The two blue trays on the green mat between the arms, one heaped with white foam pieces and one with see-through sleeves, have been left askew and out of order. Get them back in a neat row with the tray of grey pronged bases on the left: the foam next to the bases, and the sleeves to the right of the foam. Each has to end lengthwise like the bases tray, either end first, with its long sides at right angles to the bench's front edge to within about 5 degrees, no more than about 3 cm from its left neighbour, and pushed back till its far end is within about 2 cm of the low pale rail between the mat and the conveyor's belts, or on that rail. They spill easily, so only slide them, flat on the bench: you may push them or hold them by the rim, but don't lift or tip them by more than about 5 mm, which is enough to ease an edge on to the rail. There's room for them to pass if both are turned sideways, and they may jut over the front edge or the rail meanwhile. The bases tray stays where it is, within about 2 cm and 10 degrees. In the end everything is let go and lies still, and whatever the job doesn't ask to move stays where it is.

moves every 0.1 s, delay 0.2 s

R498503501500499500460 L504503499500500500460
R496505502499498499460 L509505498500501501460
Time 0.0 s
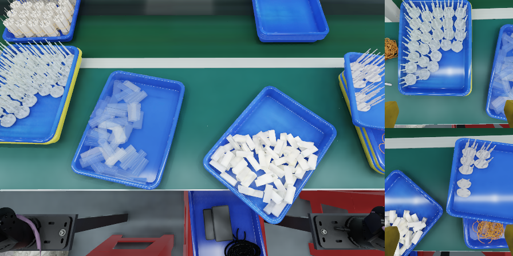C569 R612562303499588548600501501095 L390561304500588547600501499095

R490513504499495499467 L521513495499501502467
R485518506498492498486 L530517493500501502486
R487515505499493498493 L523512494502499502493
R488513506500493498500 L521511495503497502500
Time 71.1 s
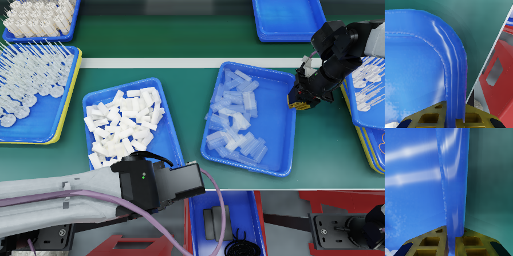C569 R575634318475596486595522478004 L479635264497598519527520406004

R459495511498493503500 L482491520504514499500
R457494509498495503500 L482491521504513499500
R456495507497496503500 L482491522504513499500
R454495507497497503500 L482492521505512499500
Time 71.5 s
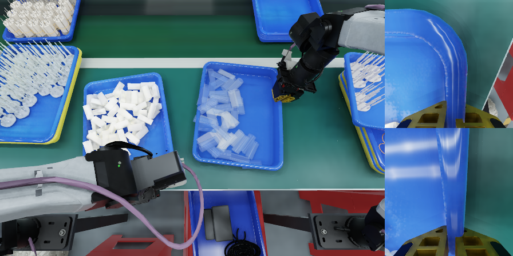C569 R565634324477596484597522489004 L471635268498598520516520403004

R453495506497497503500 L483492521505512499500
R453496504497498503500 L484492522505511499500
R453496503497498503500 L484492523505510499500
R455497503497498503500 L485492522504509499500
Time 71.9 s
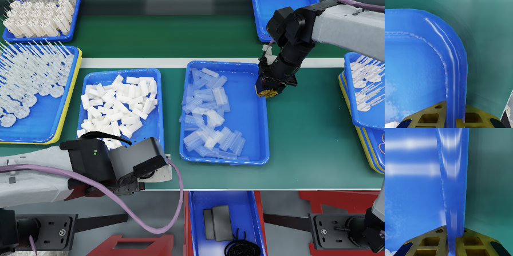C569 R553634328478596483598521494004 L463636272499598520508520402004

R456497504497498503500 L486492521504509498500
R461497503498499503500 L489492519504507498500
R466497502498499503500 L492492517504506498500
R473497500499500504500 L497492514504504498500
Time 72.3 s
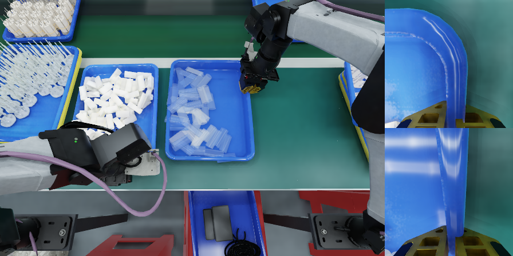C569 R542634332479596482598521499004 L456636277500598521501521402004

R477497501500500504500 L500492512504503497500
R482497499499501504500 L503492509504502497500
R484497499499501504500 L504492509504501497500
R486497498499501504500 L506491508504501497500
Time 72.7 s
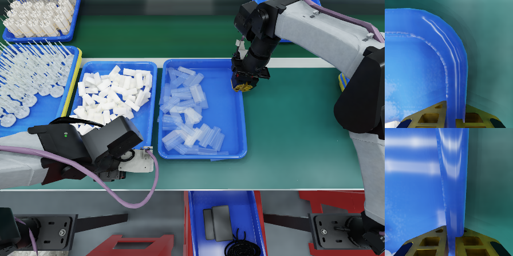C569 R537634333479596482598521500004 L453636279500598521498521402004

R486497498499501504500 L506491508504501497500
R490500497499500502500 L506494507503501498500
R493503496499500501500 L506496505502501498500
R495505495498500500500 L506498504501501498500
R497507494498500499500 L506499504500501499500
R499509494498500498500 L506501503
R501511493497500497500 L507502502498501499500
R503513492497500496500 L507503501
R503513492497500496500 L506503501
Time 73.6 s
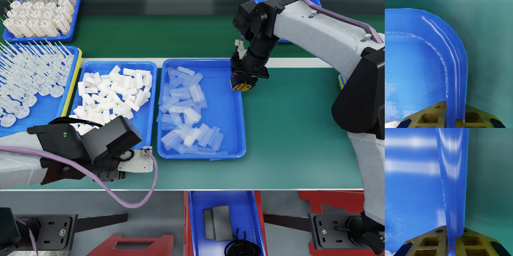C569 R536634333479596482598521500004 L453636279500598521498521402004

R503513492497500497500 L506503501
R502513492497500497500 L506502501
R502513492497500497500 L506503501
R503513492496500496500 L506503501
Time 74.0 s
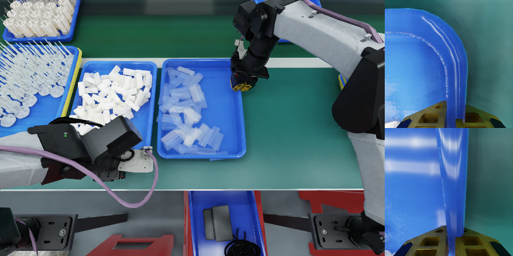C569 R536634333479596482598521500004 L453636279500598521498521402004

R503513492496500496500 L506503501
R502513492496500496500 L506502501
R502512492497500496500 L506503501
R503512492497500496500 L506502501
R501506496498500498536 L503501501499500500537
R500499500500500500536 L500500500500500500537
R499499500500500500521 L500499500500500500521
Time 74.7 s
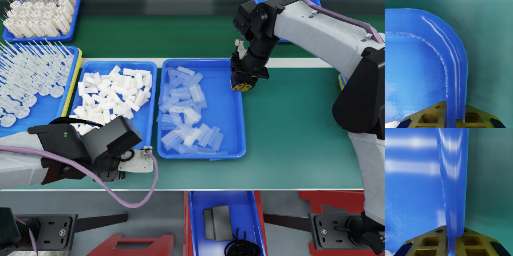C569 R536634333479596482598521500011 L453636279500598521498521402011

R499499500
R500494500501500500500 L501494498
R502490500502500500500 L501489496
R504478500505500499500 L500477495
R506466501507500498500 L500466495
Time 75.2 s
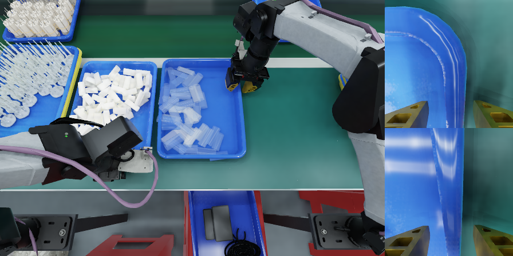C569 R537635333480596482598521500039 L452636279500598520498520402040

R508451501512501498500 L501455495500498498500
R510440501515501498500 L500451494
R515440497516501498500 L495452492499497499500
R517445496516502497500 L491456490499496500500
